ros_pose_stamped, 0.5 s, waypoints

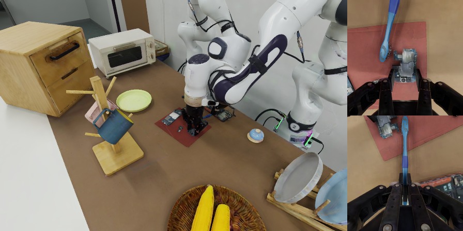R 332 128 41, 34 3 -94, -25 -96 -12, 9. L 473 142 14, 0 -1 -100, -6 100 -1, 42. Camera 898 574 638, -44 -60 -67, -80 59 0
right_pose: {position: {x: 0.3323, y: 0.1283, z: 0.0406}, orientation: {x: -0.975, y: 0.135, z: -0.170, w: 0.038}}
right_gripper: {position: 0.0087}
left_pose: {position: {x: 0.4726, y: 0.1419, z: 0.0135}, orientation: {x: 0.031, y: -1.000, z: 0.003, w: 0.001}}
left_gripper: {position: 0.0420}

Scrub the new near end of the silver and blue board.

right_pose: {position: {x: 0.3330, y: 0.1295, z: 0.0401}, orientation: {x: -0.956, y: -0.235, z: -0.172, w: -0.025}}
right_gripper: {position: 0.0000}
left_pose: {position: {x: 0.4727, y: 0.1419, z: 0.0113}, orientation: {x: 0.034, y: -0.999, z: 0.003, w: 0.002}}
left_gripper: {position: 0.0016}
